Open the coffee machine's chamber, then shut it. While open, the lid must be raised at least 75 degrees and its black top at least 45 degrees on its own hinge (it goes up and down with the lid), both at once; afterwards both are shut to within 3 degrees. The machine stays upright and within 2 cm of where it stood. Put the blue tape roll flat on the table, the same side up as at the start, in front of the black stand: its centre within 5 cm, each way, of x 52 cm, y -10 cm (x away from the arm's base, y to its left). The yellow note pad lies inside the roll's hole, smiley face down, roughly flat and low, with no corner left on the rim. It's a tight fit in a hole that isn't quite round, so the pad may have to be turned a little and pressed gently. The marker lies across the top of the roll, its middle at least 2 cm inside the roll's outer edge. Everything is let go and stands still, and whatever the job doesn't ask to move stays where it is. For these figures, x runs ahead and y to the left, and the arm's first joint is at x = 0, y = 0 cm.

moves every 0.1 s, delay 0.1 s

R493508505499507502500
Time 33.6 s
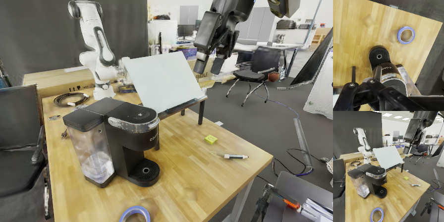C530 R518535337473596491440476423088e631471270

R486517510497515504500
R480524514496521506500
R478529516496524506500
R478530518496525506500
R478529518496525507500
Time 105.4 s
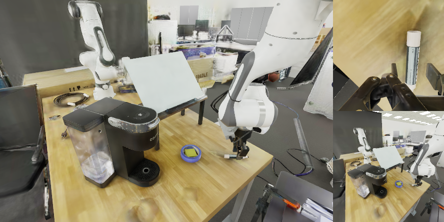C530 R579647389501600498505502600048e579485334

R501509503
R501508503
R501506503
R500504504
R501503503
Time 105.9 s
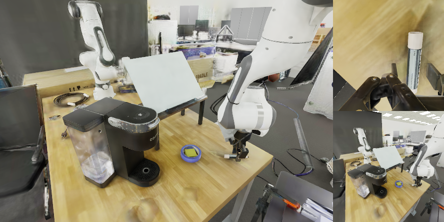C530 R579650389501600497505502600048e579487337

R501502503
R501501503
R501501503502500501460
R501501502502500501460
R501501501501500500460
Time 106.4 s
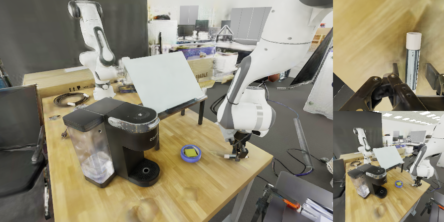C530 R579651390500600499505501600039e579487337

R501500500500500500466
R500500499500500500476
R500500499500500500482
R500500499500500500482
R500500499500500500482
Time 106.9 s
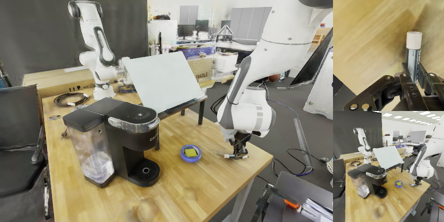C530 R579651390500600499505501600018e579487337

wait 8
R497479500
R493457500
R478455501500493500490
R462458498499487501490
R462470493498487501490
R461481493497486500490
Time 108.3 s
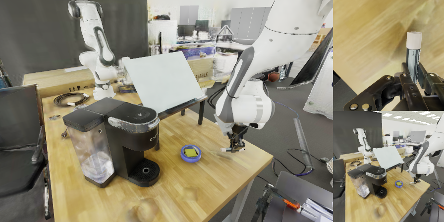C530 R572642393500600502496498600018e578483330

R462488495497486499490
R462491499498486499490
R458492503498485499490
R455493504498483499490
R456495505498483498490
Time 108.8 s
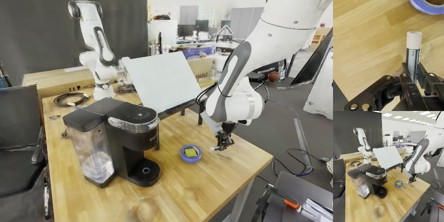C530 R557638392499600501478498597018e575481326

R455496506498482498490
R455498507498482497490
R457499507498482497490
R456500508498481497490
R458500508498482497490
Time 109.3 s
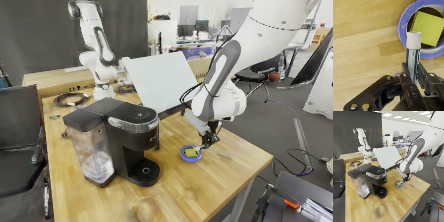C530 R539636393498600501457498590018e570483325

R462500508498483497490
R474501507499488497490
R482507506499491497490
R489513505499493496490
R491515504498494496490
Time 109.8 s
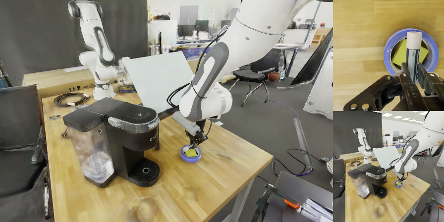C530 R527637394497600501443498582018e566486326

R493512504499496497490
R495511504499497497490
R498510504499498497490
R499509504
R499507504
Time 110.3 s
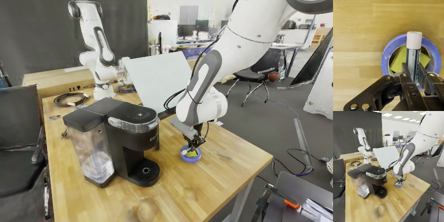C530 R525642394499600500441500580018e563490328

R499507504
R498508505
R498506505
R498505505
R498504506
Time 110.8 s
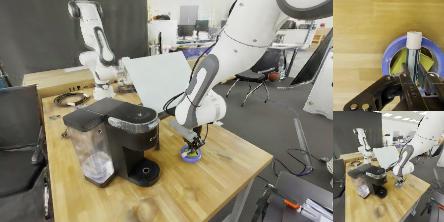C530 R526645394500600499440501580018e562491329

R498502506
R498501506
R498501505
R499501505
R499501504501499500524
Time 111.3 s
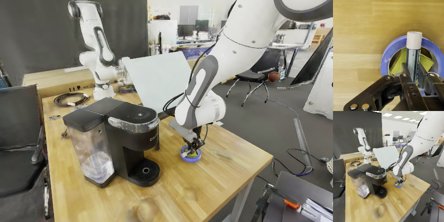C530 R525645394500600499440501580018e561492330

R500501503500499500524
R501501502500499499524
R501500501500499499515
R500499500500500499505
hold
